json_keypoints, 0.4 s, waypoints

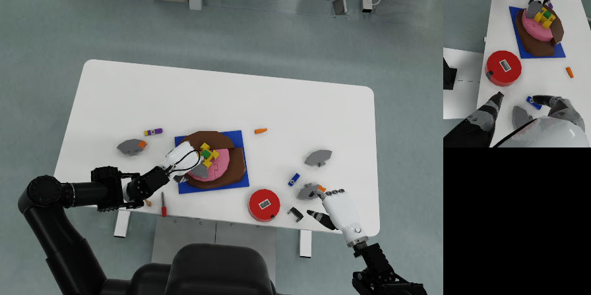R 298 -282 177, 27 64 -72, 94 -1 34, 38, tips 15 123 189, 17 179 205, -4 127 155, -24 136 149, -45 144 144. L 398 91 100, 2 -25 -97, 86 -50 14, 67, tips 2 92 201, 0 188 213, 23 124 157, 41 135 149, 59 146 140. Camera 66 -23 1223, 34 1 -94, 9 -100 2
{"right": {"points": [266.1, -359.0, 262.9, 270.6, -281.6, 166.8, 325.3, -282.2, 186.5], "thumb": [14.9, 123.1, 188.8], "index": [17.1, 179.1, 205.3], "middle": [-4.2, 127.2, 155.0], "ring": [-24.5, 135.7, 148.8], "little": [-44.8, 144.4, 143.8]}, "left": {"points": [396.3, 121.1, 215.9, 435.6, 69.5, 106.0, 361.3, 112.4, 93.5], "thumb": [1.5, 91.8, 200.9], "index": [0.5, 188.4, 213.3], "middle": [22.6, 124.0, 157.2], "ring": [40.7, 135.4, 148.8], "little": [58.7, 145.7, 140.1]}}

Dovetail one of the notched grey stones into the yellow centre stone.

{"right": {"points": [266.0, -359.0, 263.2, 269.3, -281.6, 166.6, 326.6, -282.2, 187.2], "thumb": [14.7, 123.4, 188.7], "index": [16.9, 178.3, 205.3]}, "left": {"points": [443.8, 267.0, 197.4, 485.7, 220.9, 85.1, 395.2, 230.4, 84.4], "index": [0.8, 187.8, 213.5]}}
